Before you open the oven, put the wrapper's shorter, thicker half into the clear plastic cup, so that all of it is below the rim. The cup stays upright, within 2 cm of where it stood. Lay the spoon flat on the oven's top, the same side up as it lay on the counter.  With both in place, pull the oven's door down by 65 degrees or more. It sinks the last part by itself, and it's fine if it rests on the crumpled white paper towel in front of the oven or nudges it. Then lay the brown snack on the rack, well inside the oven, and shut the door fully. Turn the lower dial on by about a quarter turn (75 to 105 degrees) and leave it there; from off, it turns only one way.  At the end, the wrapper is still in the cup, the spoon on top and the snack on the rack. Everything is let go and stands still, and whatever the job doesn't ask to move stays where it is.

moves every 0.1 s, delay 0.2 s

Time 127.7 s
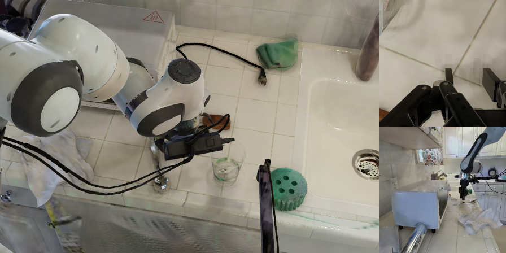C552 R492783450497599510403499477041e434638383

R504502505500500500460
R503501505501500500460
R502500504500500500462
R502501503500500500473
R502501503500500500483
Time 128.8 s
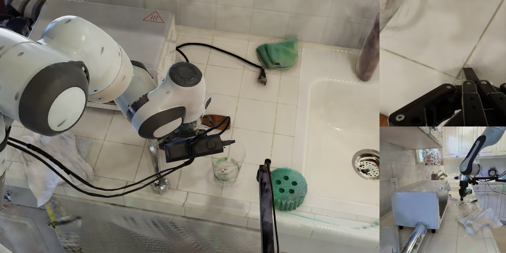C552 R492785451497599510403500477000e436640384

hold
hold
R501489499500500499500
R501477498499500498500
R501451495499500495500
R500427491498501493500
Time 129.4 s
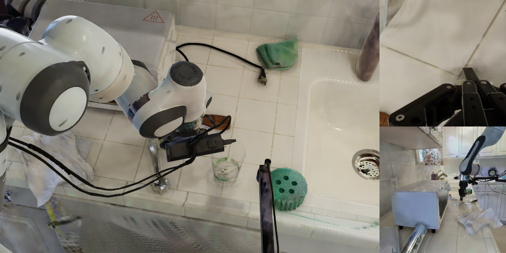C552 R493785452498599510403500477001e435639384

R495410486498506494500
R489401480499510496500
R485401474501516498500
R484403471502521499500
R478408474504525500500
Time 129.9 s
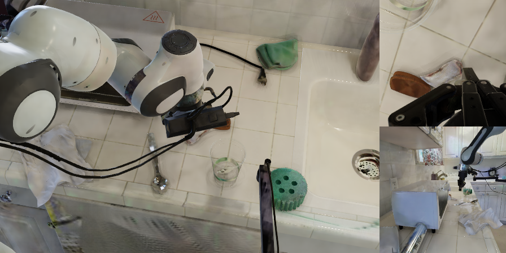C552 R497757454507599513402509482001e426630371

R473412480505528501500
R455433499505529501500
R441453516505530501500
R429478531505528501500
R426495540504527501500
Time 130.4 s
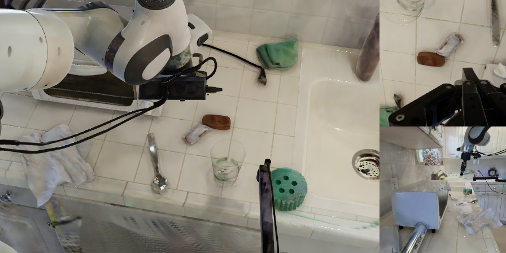C552 R489725455513597519402510516001e414622354

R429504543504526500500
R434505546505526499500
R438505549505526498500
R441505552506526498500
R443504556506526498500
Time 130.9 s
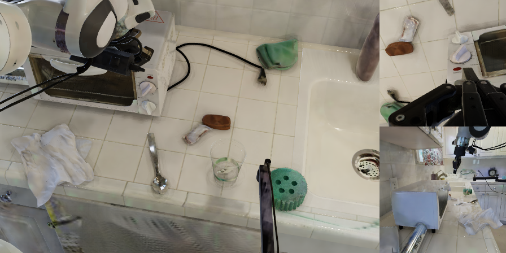C552 R463724472517596521410507543001e409622354

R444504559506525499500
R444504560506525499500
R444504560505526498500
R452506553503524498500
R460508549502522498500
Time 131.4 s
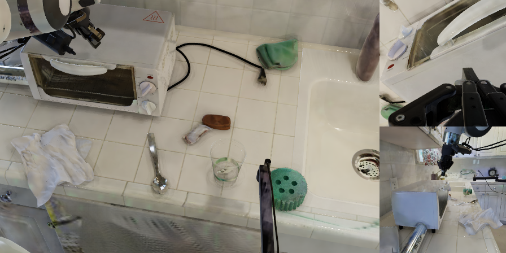C552 R436725495524594525428500569001e409625366

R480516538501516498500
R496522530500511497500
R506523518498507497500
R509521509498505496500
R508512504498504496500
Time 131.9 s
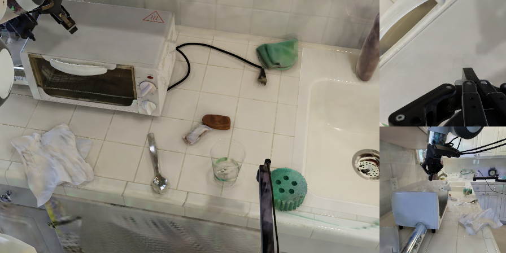C552 R424731509527593524439497580001e409630379

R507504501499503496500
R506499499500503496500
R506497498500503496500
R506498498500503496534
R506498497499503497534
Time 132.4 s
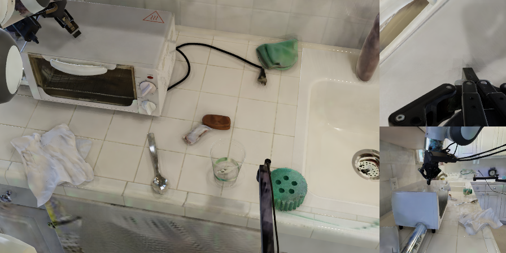C552 R425734511527594523440498580001e410632383

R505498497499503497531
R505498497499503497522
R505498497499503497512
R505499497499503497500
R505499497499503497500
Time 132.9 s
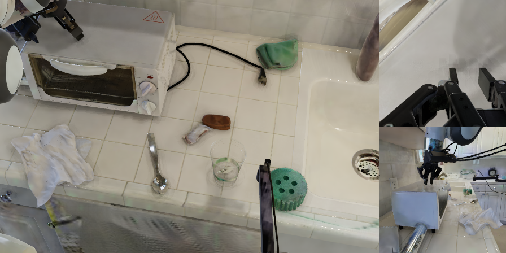C552 R425734511527593523440498580033e410632383

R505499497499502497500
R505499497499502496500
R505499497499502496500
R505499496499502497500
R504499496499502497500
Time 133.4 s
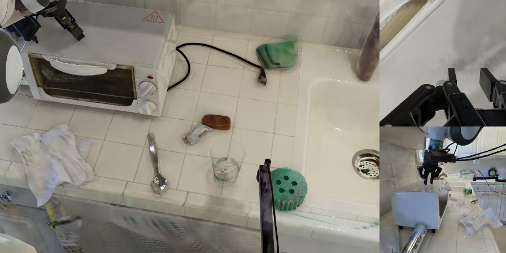C552 R425734511528593523441498581034e410632383

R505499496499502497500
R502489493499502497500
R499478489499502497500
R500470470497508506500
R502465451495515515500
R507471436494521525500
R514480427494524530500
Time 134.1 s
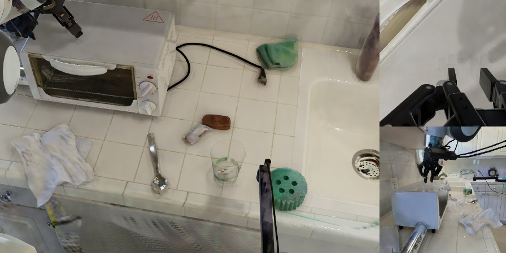C552 R424729508523595521447495584034e410630380

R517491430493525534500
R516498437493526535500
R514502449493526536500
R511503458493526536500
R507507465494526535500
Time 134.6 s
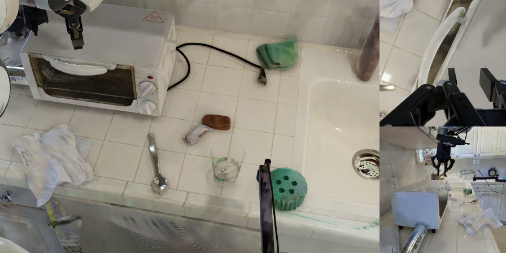C552 R429724491489599513479485597034e412626369

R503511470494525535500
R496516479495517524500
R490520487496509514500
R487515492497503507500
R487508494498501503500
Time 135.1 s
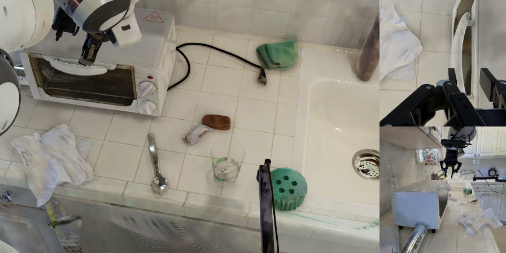C552 R434729481454587517516489598034e416626368

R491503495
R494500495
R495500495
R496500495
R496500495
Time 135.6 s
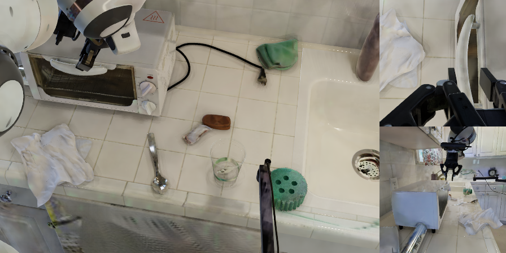C552 R432731481453587516516491598034e417626369

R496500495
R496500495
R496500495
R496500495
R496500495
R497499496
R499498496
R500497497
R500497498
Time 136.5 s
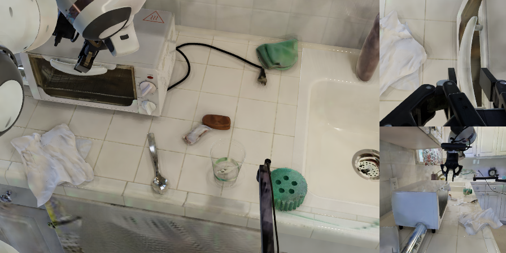C552 R431731480452586516517491598034e417626369

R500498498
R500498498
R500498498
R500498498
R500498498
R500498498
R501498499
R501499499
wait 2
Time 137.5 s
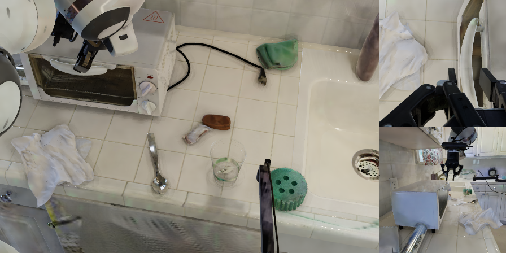C552 R430731480452586516517491598034e416626368

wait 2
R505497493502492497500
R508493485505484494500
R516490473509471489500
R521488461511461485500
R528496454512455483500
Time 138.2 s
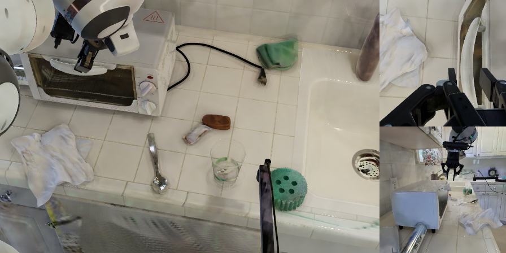C552 R431730479454587516510487599034e415625367

R534504451513452482500
R540519451513451481500
R545530453514450481500
R549539457515450480500
R550542458515450480500
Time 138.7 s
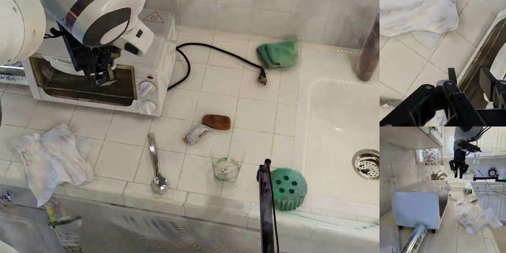C552 R444731463468594509449475582034e413623359

R551543459515450479500
R551542459515450479500
R551541460514450479500
R550539460514450479500
R547542465513453480500
